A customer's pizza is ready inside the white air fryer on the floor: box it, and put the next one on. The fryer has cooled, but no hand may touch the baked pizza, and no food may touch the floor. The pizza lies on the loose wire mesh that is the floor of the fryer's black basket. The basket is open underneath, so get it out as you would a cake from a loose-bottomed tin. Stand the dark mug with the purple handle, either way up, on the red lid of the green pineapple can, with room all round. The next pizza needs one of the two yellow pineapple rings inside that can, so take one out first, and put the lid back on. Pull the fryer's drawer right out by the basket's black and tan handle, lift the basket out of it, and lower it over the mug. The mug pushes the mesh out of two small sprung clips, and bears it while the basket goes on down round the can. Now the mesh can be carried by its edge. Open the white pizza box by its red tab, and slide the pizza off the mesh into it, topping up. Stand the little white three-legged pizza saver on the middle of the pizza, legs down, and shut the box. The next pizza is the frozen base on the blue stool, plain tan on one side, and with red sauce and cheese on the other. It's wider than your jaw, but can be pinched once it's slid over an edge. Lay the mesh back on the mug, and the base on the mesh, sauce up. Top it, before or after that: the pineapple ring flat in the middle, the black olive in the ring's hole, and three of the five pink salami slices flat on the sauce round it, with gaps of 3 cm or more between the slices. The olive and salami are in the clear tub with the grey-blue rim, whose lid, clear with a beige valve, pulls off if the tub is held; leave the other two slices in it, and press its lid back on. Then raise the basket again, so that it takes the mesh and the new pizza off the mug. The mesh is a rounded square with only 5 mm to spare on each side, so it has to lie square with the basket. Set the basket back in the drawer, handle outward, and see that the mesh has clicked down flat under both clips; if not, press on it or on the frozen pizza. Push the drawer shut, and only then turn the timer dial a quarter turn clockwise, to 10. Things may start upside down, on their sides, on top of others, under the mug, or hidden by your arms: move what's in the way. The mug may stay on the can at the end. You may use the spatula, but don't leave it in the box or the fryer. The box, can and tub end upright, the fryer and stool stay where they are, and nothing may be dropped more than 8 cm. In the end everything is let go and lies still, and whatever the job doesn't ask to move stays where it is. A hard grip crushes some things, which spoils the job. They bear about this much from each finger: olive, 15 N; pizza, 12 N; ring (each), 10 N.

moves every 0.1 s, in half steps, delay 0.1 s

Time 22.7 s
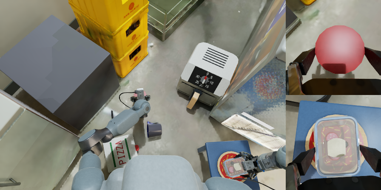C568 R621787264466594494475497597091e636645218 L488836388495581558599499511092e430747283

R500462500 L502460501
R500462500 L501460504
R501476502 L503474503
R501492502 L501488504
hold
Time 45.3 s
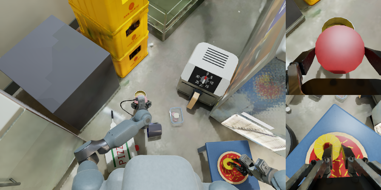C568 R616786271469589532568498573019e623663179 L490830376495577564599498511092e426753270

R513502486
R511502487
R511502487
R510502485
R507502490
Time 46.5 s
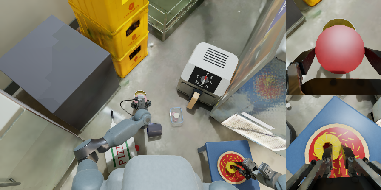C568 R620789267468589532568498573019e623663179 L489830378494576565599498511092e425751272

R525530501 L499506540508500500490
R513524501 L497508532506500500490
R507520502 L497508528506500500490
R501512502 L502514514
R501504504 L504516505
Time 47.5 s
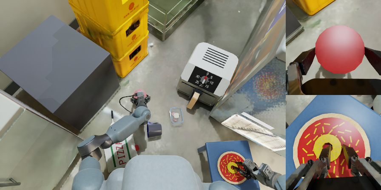C568 R624796267469589532568498573028e627666183 L488834389494571570599498511092e429750276

R502464499 L501504504489500499490e500488523
R500466500 L502500506491500498490e500488521
R496472501 L501500504494502502490
R498476501 L499502502494500500490
R498480501
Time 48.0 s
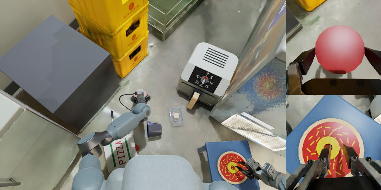C568 R625789267469589532568497573028e624663180 L488835389495576564599498510092e430749279

R498482501 L501498504496500499490
R498484499
R498484499 L501498504496500499490
R498490499e499486504
R498496501e502488506 L501500504498500499490
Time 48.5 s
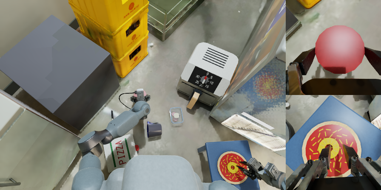C568 R625785267469589532568497573028e623662179 L488836389495579561599498510092e430748281

L501502502496500499490e500490516
L501504502494500500490e501488518
L499502504
hold
hold
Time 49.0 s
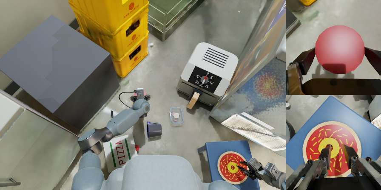C568 R624785267469590532568498573028e623661179 L488837389496581558599498510092e430746283

hold
hold
R476506519502500501540 L500500500498500501514
R454512536505498503540 L500500500498500501509
R438516545506498507540 L502500499500500500507
R462510527503500503540 L504500499
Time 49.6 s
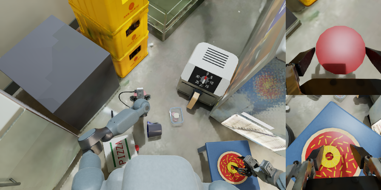C568 R619786272468588534568497573064e625662181 L487837389495581558599499510099e430746283

R463510525503498503532
R454514536505498503518
R442516543505498505506e527508538
R461508525e518500528 Le496492509
R462510521501498504500 L503486489e485492504
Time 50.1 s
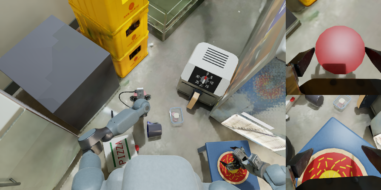C568 R608789282465586538567495574101e629665187 L488837389496581558599498510100e430746283

R455516533503500503500 L498470484
R442516543505498505500 L504464476501500498500
R463508523 L505480482
R465510522503498503500 L502488485500496492492
R454514536503498503500 L498488480501494487492
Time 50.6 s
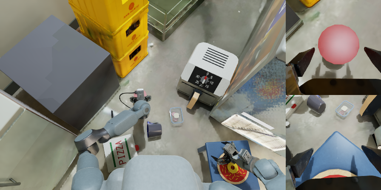C568 R597792289462583540567495574101e634668195 L488831385496581559599497511099e426746282

R442516543504498505500e529512565 L495486476504494486484
R464508527e518504543 L500492484502496491484
R466512518502498501500 L501494483503496487484
R455516531505498503500 L499492482505492482484
R441516542504496505500 L492498473503492481484
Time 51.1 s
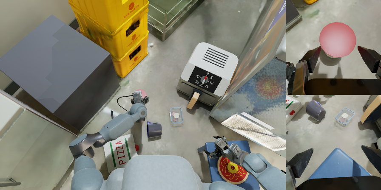C568 R587795298460581543567494574101e639671207 L488828381502579561598485516075e420747276

R466510526 L501498483501496487484
R470512525502500501500 L496496487503494487484
R460518534503504503500 L498496480506492477484
R448516537504502505500 L492502473504490478484
R455520538504504505500 L494500471504490476484
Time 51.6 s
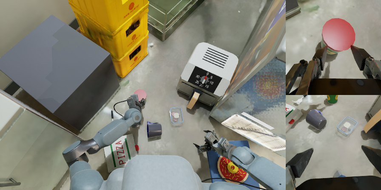C568 R575799307457578546567494574101e643674223 L487827376511576564593469521048e413748268

R453524540504506505500 L498494471506488471489
R466522526501506504500 L491500476505490480495
R467526524500510506500 L494502473504490476500
R462532536500516508500 L496496470505488467500
R460536534500520508500 L487502460505486467500e479506427
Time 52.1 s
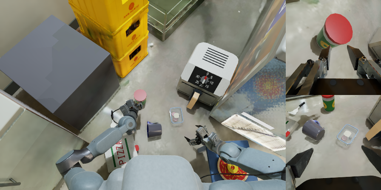C568 R564804318456574552574496567101e643679245 L487826371522568570580447527035e407749256

R465538531498524509500e482546569 L493502460505486467500e488506427
R470540527497526511500e480552555 L496506455505488465500
R475538528497530513500 L494506456503490468500
R482542526499530511500 L495510452501490468500
R482544524498530509500 L501508452501492466500
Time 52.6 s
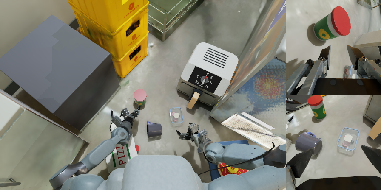C568 R555813326463570561588506547101e637690264 L486825361534555576557424530035e403750239

R487550520498530507500 L503514445499494467500
R487552520500528506500 L503520443497496468500
R497562518502524501500 L511526435496500470500
R500566516504522499500e466578503 L512528432494502471500e506500455
R505548509501514498500e484556486 L508522454495502481500e508500469
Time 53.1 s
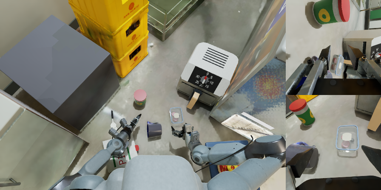C568 R552826332476568570597511523101e628706274 L490827346548543577530410531035e403749227

R512550505503510495500 L509524458494504485500
R515560508506510490500 L521520450494508479500
R513566503506508490500 L521530442492508479500
R511538503505504495500e489540474 L511522464495504489500
R515532502502504493500e494536464 L509516473495504491500
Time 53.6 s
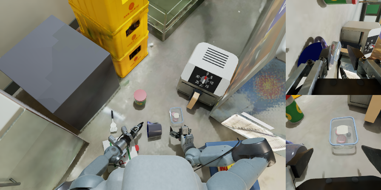C568 R553839333486566574599505514101e621720274 L494831334559537572517408534035e403749221

R517536501502506493500 L513512473497504488500
R511536501503504495500 L510518470495504491500
R509528504503504495500 L509516474496504493500
R511522503503502495500e493526475 L507510481496502495500
R505518503503502497500e496524470 L508508483496502495500
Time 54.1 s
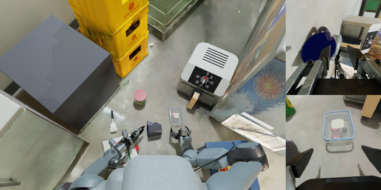C568 R555846333491564576599501511101e617728270 L496834328564534569511407536035e404749221

R512520499 L508506485498502494500
R506516500501502496500 L504510486496502495500e509504493
R507514502 L506510486496502495500
R504514501501500498500e495518476 L503508489
R504510501e499514475 L500506494
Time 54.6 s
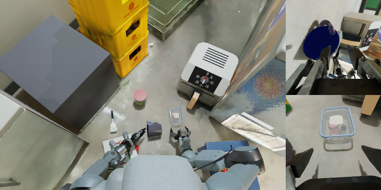C568 R556850334494564577600498509101e616732266 L498835325567532567507407537035e405750220

R506506498
R504502501
hold
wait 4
R500518521 L517508522495498497500
R499538540 L535518542491496496500
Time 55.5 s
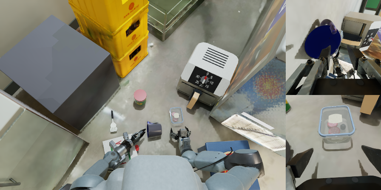C568 R556852334494564577600498509101e615734263 L499836325567533567507408538035e406750220

R500534550 L539514541493498496500
R505526548e474526495 L527514530
R502514545e481520493 L521516521
R502508535 L522514521
R500504521500502500460 L513510511498502501464
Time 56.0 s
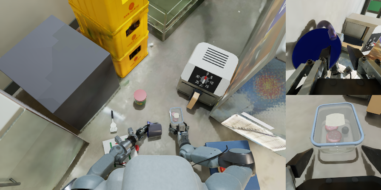C568 R556858344494564577600498510101e610739264 L506840334566534567504409542035e413755226

R499498511502502499460 L502504501498500501464
R499498504500500500460 L499502498500500500477
R499498502500500500460 L499502498500500500494
R499498502500500500460 L501502498500500500494
R499498502500500500460 L501502498500500500494
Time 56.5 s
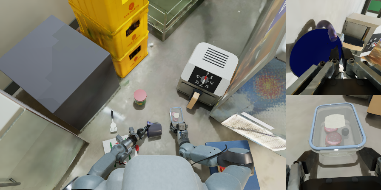C568 R556859346495564577600498509082e609739265 L507840335566534567504409542006e415756227

R499490502 L501488498
R499484502 L499474498
R499478504 L501462502
R497478503e513494488 L500456508
R497486503e507500488 L502464506
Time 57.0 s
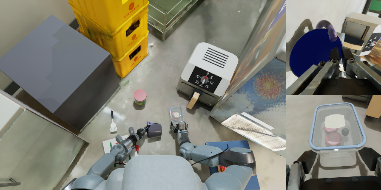C568 R556856346495564577600497509082e610738265 L507837334566535566505410543006e413755225

R499496498 L499472504
L499476504
L500476506
L500480506
L497486505e504500491
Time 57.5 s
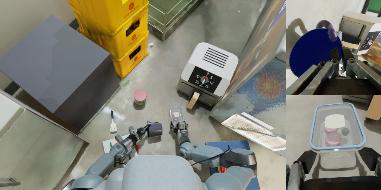C568 R556855346495564577600497509082e611738263 L508832334566535566505410543006e411753224

L497492505e504502493
L501492504
L503492503
L501492504
L501494504
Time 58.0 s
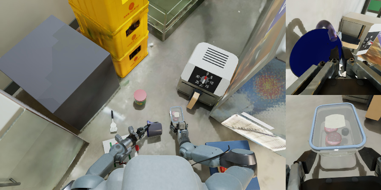C568 R556855346495564577600497509082e611738263 L507831334566535566505410543006e411753223

L501496504
L501496502
hold
hold
hold
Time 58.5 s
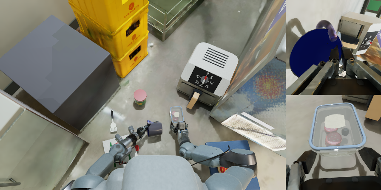C568 R556855346495564577600497509082e611738263 L507830334566534567504409542006e411753223

hold
L498486509506502515494
L499472517512504528494
L504456520517506531494
L505454519517508531494
L504456520515506531494
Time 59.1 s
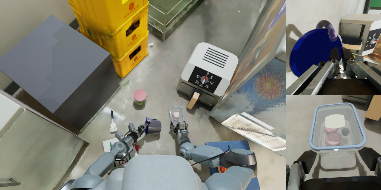C568 R556855346495564577600497509082e611738263 L506826337561541568523409534006e408752224

L502456522515506531494
L505454519516506529494
L504456520517506531494e497500511
L504458520515506531494
L504456522517504531494
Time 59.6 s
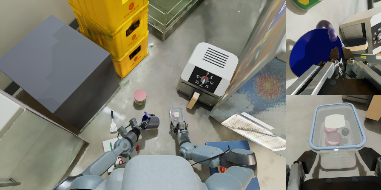C568 R556855346495564577600497509082e611738263 L506817342551549571552417520006e405751227

Re499506490 L505454524517504531494
Re499506490 L504460520514506529494
L503460524514506529494
L501464525513506532494
R476498494500496500490 L501466527511504530494
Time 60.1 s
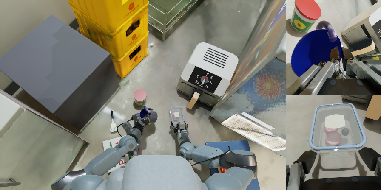C568 R556855346495564577600498509082e611739262 L505808348539552576575434507006e406751234

R454498484500494500490 L504466528510504528494
R440500478501494502490 L503470532510506528494
R439502476500492500490 L500474535508504529494
R445502474500492500490 L496478538506502529494e529512537
R445502474500492500490e484518486 L499482540504504530494e534512538
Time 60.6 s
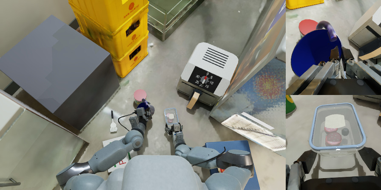C568 R545855342491563577599497514082e608741262 L505802356527556578590457500006e410753244

R443502475500494500490e483520484 L493490548500502529494
R445502474498494501490 L490494555497500528494
R443500476498494501490 L488504562493498527494
R446500478500494500490 L487514566489496528494
R443500476501492502490 L483520573487494527494
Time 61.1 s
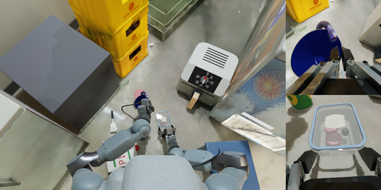C568 R531855337486563576598497520082e604744261 L503801368513565575598481499006e420755257

R450502477500492500490 L483522571486492523494
R466502483 L482516553490492517494
R471502485 L483514544490494515494
R476502488500498500490 L484516540490496515494e518472565
R476502488 L485508542493496512494e509466568
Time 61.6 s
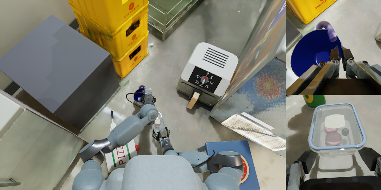C568 R521854333483563576597497524082e600747261 L501807381499574567600498504006e432753272

R483504490500496500490e494508487 L483506536496496514494
R485504492e496508487 L489508526495496512494
R494504493 L496506514497498505494e499478534
R493506498 L491504507e481476530
R493510498 L487498506
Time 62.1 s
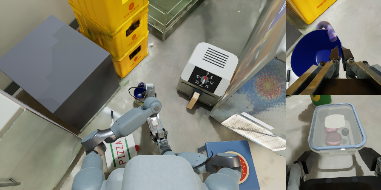C568 R517855331481563575596498527082e598749260 L500809387493577563600504506006e434748283

R493510496 L492498502
R495512497 L492500502
R498514499 L493500504e486482518
R500514500 L495500504e486480523
R502508499 L495496504
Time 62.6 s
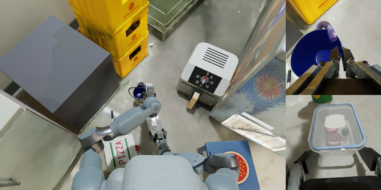C568 R516858331481563575596498527082e596750260 L499809387492577564600505506006e432745286

hold
hold
hold
hold
hold
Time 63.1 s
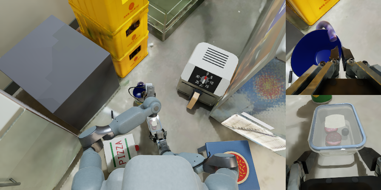C568 R516858330481563575596497526082e596750260 L499808387492576564600505506006e431744287

hold
hold
hold
L496508516499504504494
L494516531498508507494
L493520527497506505494
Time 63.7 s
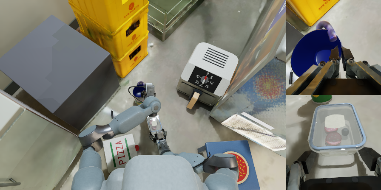C568 R516858330481563575596498526082e595750260 L499809389492577564600507504006e431743288

L496520516
L500520506e499484517
L501520502e497484518
L499510502
L497510497
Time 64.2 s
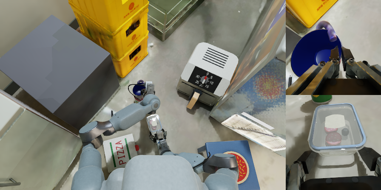C568 R516858330481563575596498526082e595750260 L499813392492577564600508502006e432740292

L497510497499500502529
L495510497499500502529
L497508497498500501523
L501504498500500500507
L501504498
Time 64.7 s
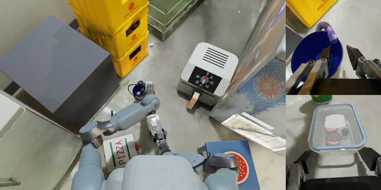C568 R516858330481563575596498526082e595750260 L498814392492577564600509503033e432740292

hold
hold
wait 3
L502480485
L504462470
L510450462
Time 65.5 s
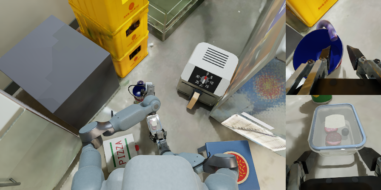C568 R516858330481563575596498526082e595750260 L498812390491577563600509503034e431740291

L510448462
L506468477
L503488495e491492507
L496498501e494492508
L495496504
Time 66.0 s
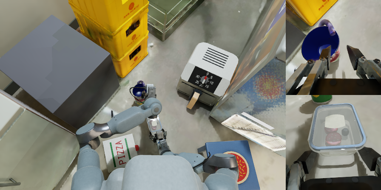C568 R516858330481563575596498526082e595750260 L500805384492577563600508502034e428740290

L496498501
L496500501
hold
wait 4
L521502478493498491540
L542502457487494483540
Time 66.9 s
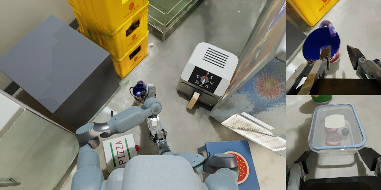C568 R516858330481563575596498526082e595750260 L500805383492577563600508503040e428740290

L553500452486494481540
L546514450487494485536
L532530445487492489525
L527532449485494492512e509508495
L522536452486494494500e508504498
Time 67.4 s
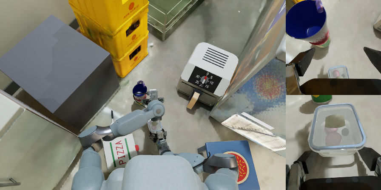C568 R516858330481563575596498526082e595750260 L509809370498585552600496509099e431744287

L514540454489492497500
L513548449487492497500
L511552445485494498500
L508552448487492497500
L506554448487492499500e509506493
